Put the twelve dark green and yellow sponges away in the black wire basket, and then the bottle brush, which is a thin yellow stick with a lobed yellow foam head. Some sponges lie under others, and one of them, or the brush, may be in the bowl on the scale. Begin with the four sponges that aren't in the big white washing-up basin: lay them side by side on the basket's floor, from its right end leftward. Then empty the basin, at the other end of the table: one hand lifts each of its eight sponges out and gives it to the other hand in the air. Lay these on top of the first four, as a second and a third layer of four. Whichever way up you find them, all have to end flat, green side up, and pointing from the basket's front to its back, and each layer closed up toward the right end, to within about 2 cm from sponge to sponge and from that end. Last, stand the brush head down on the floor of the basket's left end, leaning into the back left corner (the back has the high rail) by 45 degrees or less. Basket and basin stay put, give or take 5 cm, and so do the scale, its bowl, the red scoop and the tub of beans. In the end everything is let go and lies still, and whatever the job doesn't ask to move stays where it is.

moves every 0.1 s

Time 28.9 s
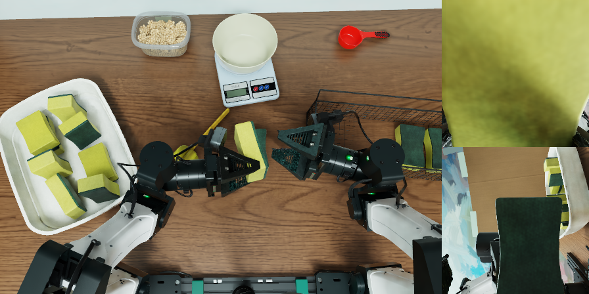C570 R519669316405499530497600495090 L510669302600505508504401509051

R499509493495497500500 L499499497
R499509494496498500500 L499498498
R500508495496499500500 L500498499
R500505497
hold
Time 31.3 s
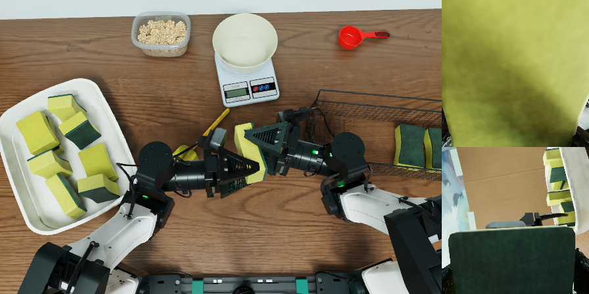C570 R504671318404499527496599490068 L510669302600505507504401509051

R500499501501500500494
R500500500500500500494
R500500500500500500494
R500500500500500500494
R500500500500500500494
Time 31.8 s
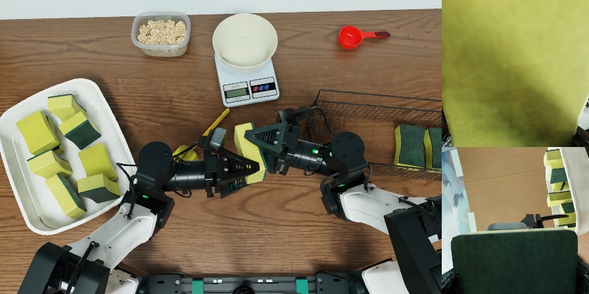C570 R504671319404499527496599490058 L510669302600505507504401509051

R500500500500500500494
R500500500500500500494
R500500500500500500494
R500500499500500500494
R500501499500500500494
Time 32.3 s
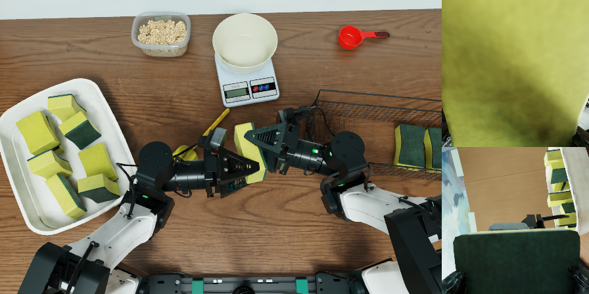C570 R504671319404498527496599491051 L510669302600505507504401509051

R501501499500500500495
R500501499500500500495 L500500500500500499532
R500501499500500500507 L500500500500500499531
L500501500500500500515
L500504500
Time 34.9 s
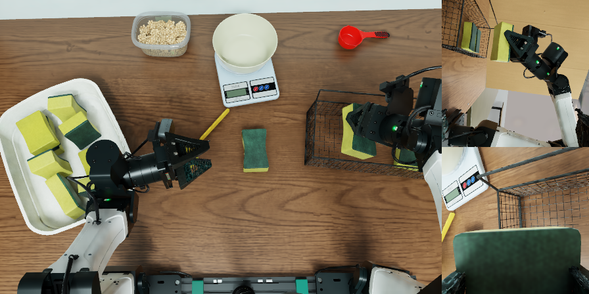C570 R569682335472578556591541489051 L487669311596504526502400509082

R586508519506509452500
R569522513504508462500
R551540504500507472500
R529550493495504484500
R516546489494503492500
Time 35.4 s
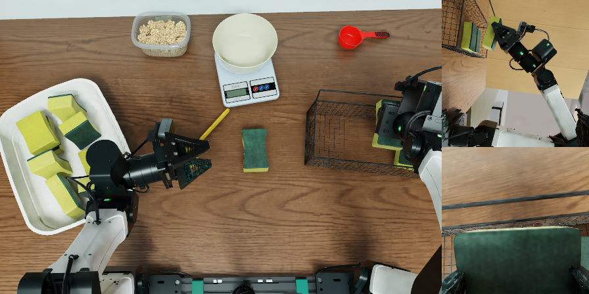C570 R589691343507576565599505484051 L487669311596504526502400509082

R509525492496501496500
R507512494498501499500
R505504496
R504503496
R503503495
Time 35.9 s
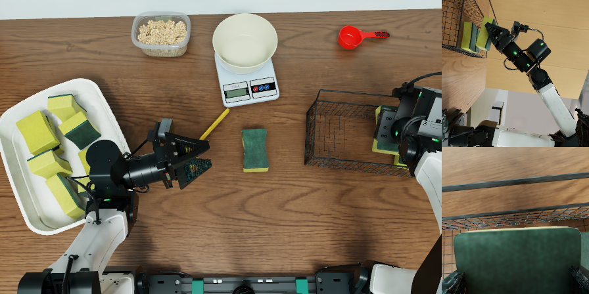C570 R590697341510577563599501484052 L487669311596504526502400509082

R503503495
R502502497
hold
hold
hold
R500511500
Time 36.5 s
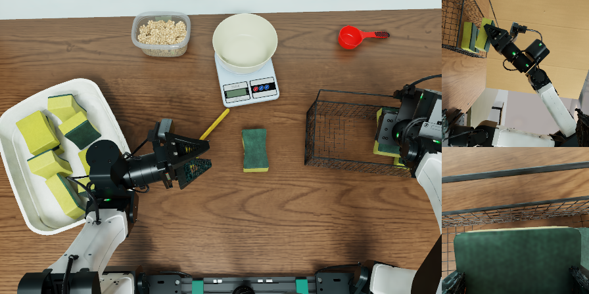C570 R591698341510577563599501483052 L487668311596504526502400509082

R501522500
R502540499
R501552497497499501500
R502547495496499501500
R504535495496499501500
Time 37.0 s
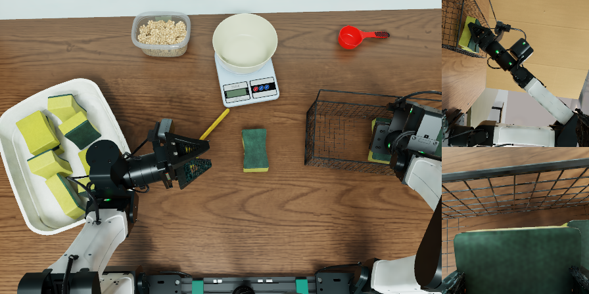C570 R593713340512577563598500482052 L487668311596504526502400509082

R509517498
R512508499
R509504500500498501517
R504502502500498501517
R498501504501497501510
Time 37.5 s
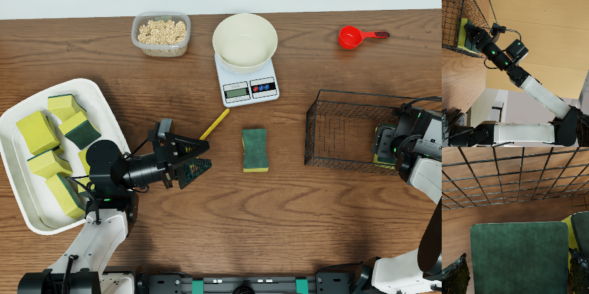C570 R598716339512578561598499481067 L487668311596504526502400509082

R496500504
R496501504
R496502503
R496502502
R496502502
R496502502
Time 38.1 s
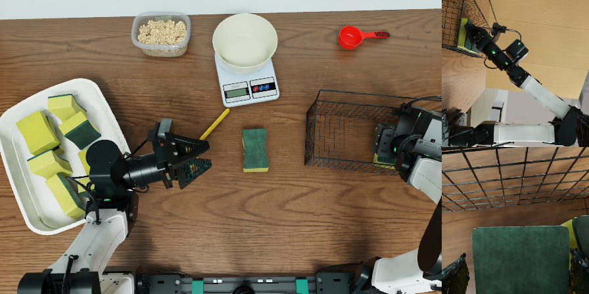C570 R597716339512577562598499482068 L487668311596504526502400509082

R496502502
R497501502
R498499502
R499499502
R499499502
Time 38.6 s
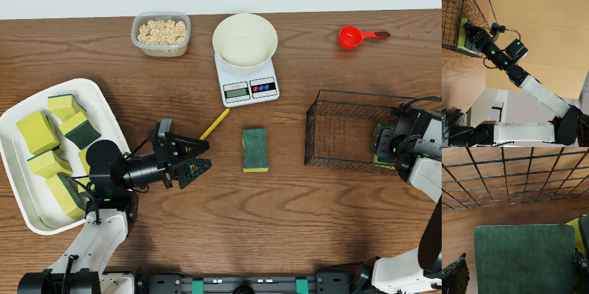C570 R597717340511578562599500483068 L487668311596504526502400509082

R500499501
hold
R501498501
R500498501
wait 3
R501492501
R501486501
R501471502
R502454506503500499500
R495447508505500498500
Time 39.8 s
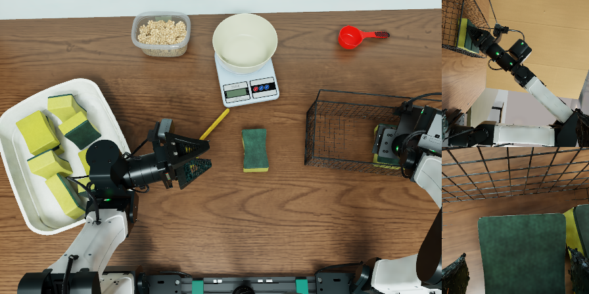C570 R596711338509581558599501483068 L487668311596504526502400509082

R487449507504499498500
R464461500500498499523
R449467496497499499523
R439470494496500499511
R439470494497502498500
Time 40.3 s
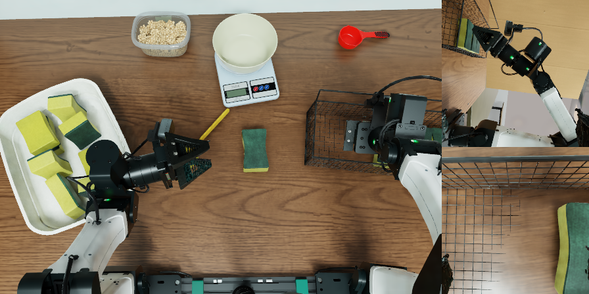C570 R577701335502585553600502494090 L487668311596504526502400509082

R440472494497504498500
R440475493497505498500
R440484494497505499500
R439495494497506499500
R439509493494506499500
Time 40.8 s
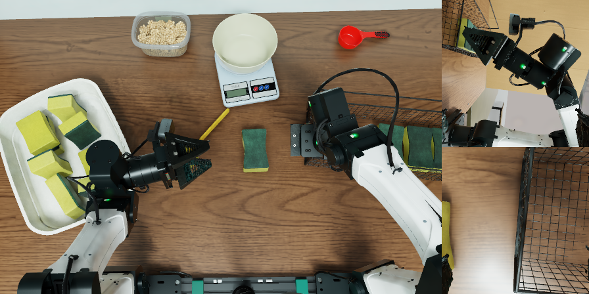C570 R543696329498590543600501503090 L487668311596504526502400509082

R438514491493505499500
R439514493494505499500
R439512493495505499500
R454509496497505499500
R468505499499506499500
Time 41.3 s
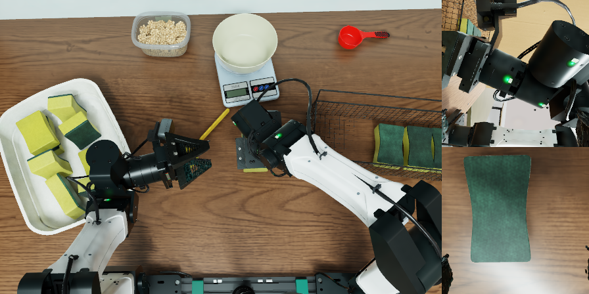C570 R517704324498595532600500506090 L487668311596504526502400509082

R487500502501506499500
R497497504502505499500
R502497504502504498500
R502497504502503498500
R502497504502503498500
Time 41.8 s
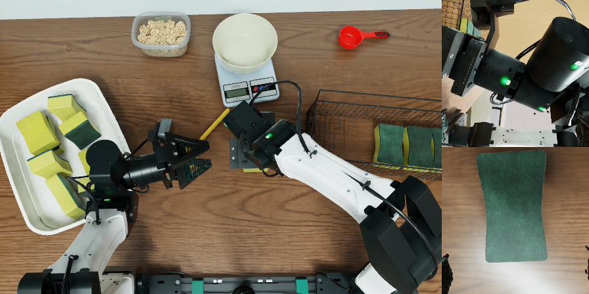C570 R514704323498595531600502503090 L487668311596504526502400509082

R503497504502502497500
R502498503502502497500
R502499502
hold
hold
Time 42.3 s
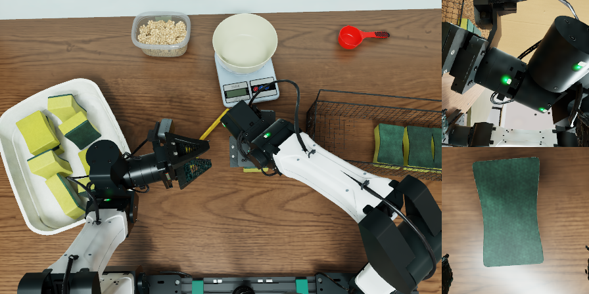C570 R514704324501594533600499501090 L487668311596504526502400509082

hold
hold
hold
R497508505499499501500
R494516511499498501500
R493530516
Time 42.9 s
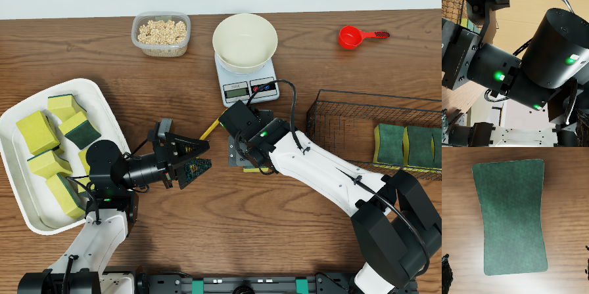C570 R513707326501594533600499501090 L487668311596504526502400509082

R494539518500497501500
R499538515
R505536509498498500500
R507526502497498499495
R508519497496498499495
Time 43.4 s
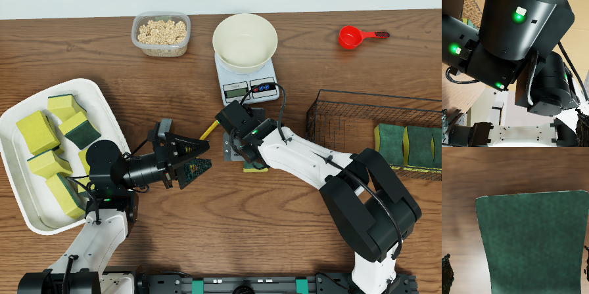C570 R510718333500594535600499502088 L487668311596504526502400509082

R507513494496498500494
R507510495497499500494
R506509495497499500494
R506509495497499500494
R506509495497499500494
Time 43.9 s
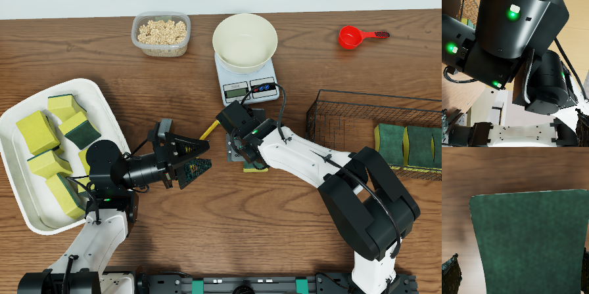C570 R511719333500594534600499502077 L487668311596504526502400509082

R505508495497499500494
R503506496498499500494
R501503498499499501494
R500501499500500501494
R501500499500500500494
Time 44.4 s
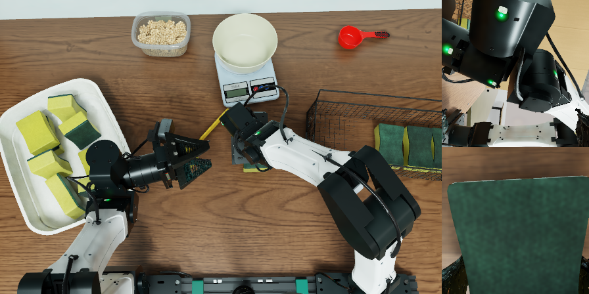C570 R512721331500595532600499503066 L487668311596504526502400509082

R500499500500500500494
R500499500500500500494
R500499500500500500494
R500499500500500500494
R500499500500500500494
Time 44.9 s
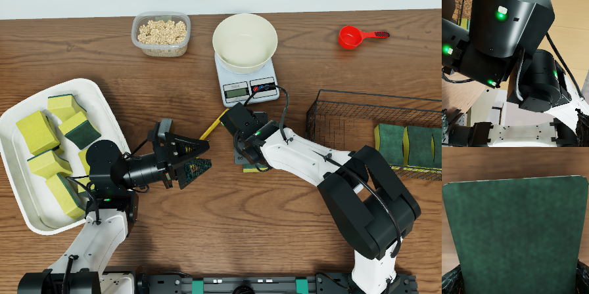C570 R512721331500595532600499503056 L487668311596504526502400509082

R500499500500500500494
R500499500500500500494
R500499500500500500494
R500499500500500500494
R500499500500500500495
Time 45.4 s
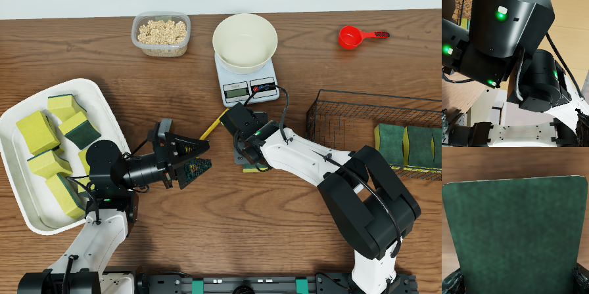C570 R512721331500595532600499503051 L487668311596504526502400509082

R500493501500500500495 L495502499501496502500
R500488501501500500507 L490503498503492504500
R499471502 L478506497507484509500
R497454504 L469509497511479513500
R497436509504500503500 L463509498515476519500
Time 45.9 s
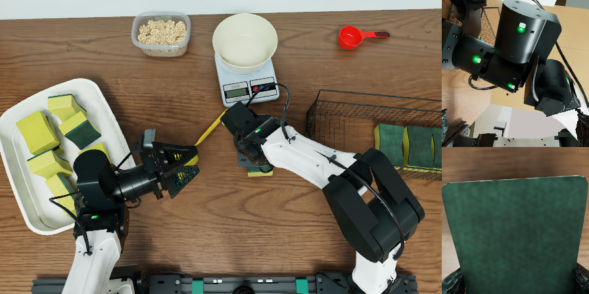C570 R515717328504596526600495504051 L479670308589512543507401513082

R497425515507501505500 L462510499517476524500
R517434516508503506500 L459511500516478530508
R537449514507504505500 L455509501515479535508
R560466509505505503500 L451504502514483541500
R572480503503505501500 L448500502513486546500
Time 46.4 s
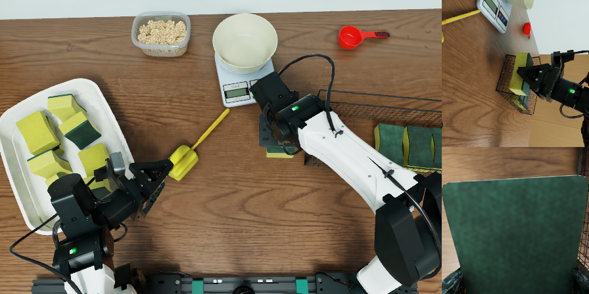C570 R530698333503595531600499495051 L462677304563538568536408517089

R577489500501504500500 L447502501508491550500
R576490501501503501500 L446505500502494551500
R575490502502502501500 L445507498495499550500
R574489502503502501500 L443509496489501549500
R564497503503500501500 L443510495484505547500
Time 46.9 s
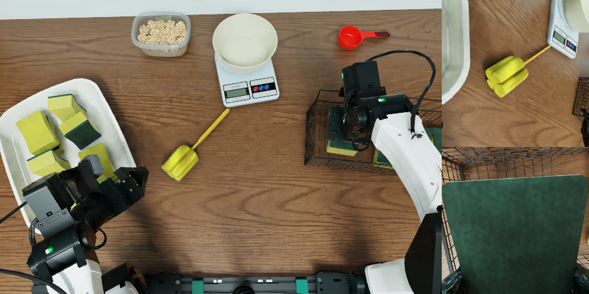C570 R565696334507595529598499481052 L443681301528570566578443528089

R555505503503499501500 L443509493481508545500
R532513501502496501500 L444509491477511541500
R514517500501496501500 L445508490475514537500
R500513500500495501500 L455505492479513529500
R498509499500497501500 L465503493483511522500
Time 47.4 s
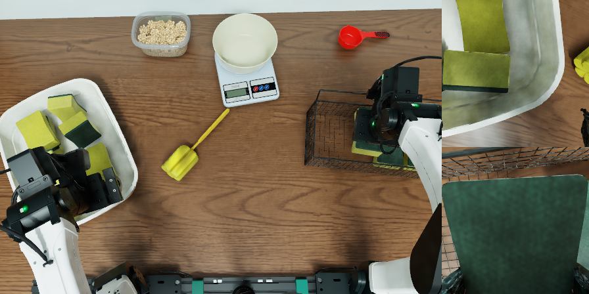C570 R577700335507595531598499481052 L426687297501592538596488527089

R498505500 L478498495490508515500
R499503501 L486496498495505509500
R499501501 L492495500497503505500
R499501502 L495495501498502503500
L497495501
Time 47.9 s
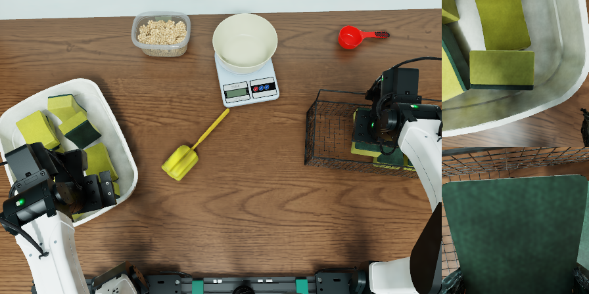C570 R577701335506595532598500482052 L422687296494594533597498522089

L497495502
L498496502
L499498501
hold
hold
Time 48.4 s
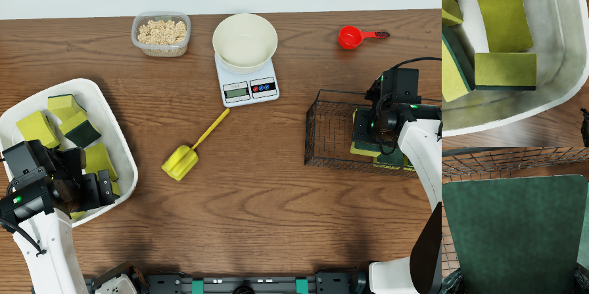C570 R577701335506595532598500482052 L421686297493595532598500521089

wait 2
R501512500
R502524499
R501540496
R501549495
R504541495
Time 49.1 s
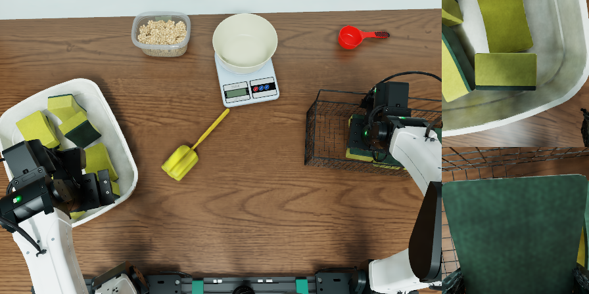C570 R578715335506594533598500482052 L421686297493595532598500521089

R507529494497499500500
R507512497499499500517
R505504499500499500517
R501500500500499500510
R498500501
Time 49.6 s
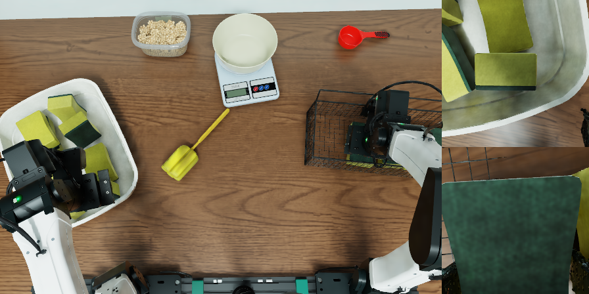C570 R580720334506595532598500482068 L421686297493595532598500521089

R497500501
R498500501
R498499501
R498499501
R498499501
R498499501
R498499501
hold
R499494501 L497509503
R499489501 L494519506
R500477501 L492535511
R500463506 L494551508498499498500
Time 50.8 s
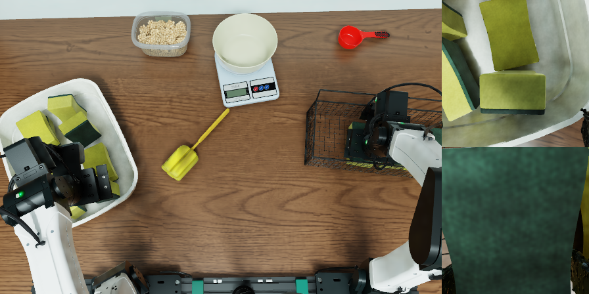C570 R580720331505597525598500482068 L418691301491593535598501521089

R501453513506500499500 L498551504496499497500
R502450517508500499500 L501543501496499497500
R501460514507500499500 L502528498497499498495
R501469511506500499500 L503519495497499498495
R500477508506500499500 L504513494498499499494
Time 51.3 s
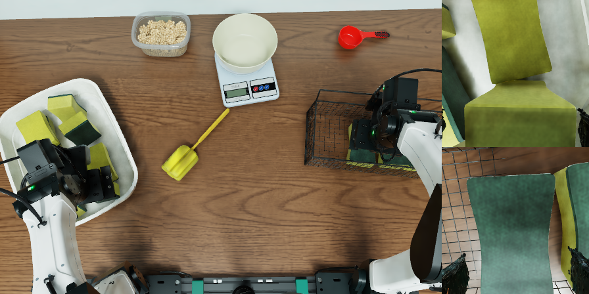C570 R580710332505596527598500482068 L417701304493594533598500521084

R500480508506500499500 L503512495498499499494
R500481508506500499500 L504511495498499499494
R500483508505500499500 L504510495498499499494
R500483508505500499500 L504510495499499498494
R500483508505500499500 L504510495499499498494
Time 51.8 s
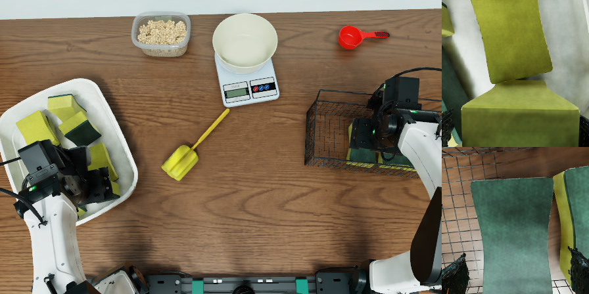C570 R580708333505596529598500482068 L417702303493594533598500521073

R501485507504500499500 L504508496499499499494
R501491504 L502504498499499499494
R501497501 L501502499500500500494
L500501500500500500494
L500501499500500500494
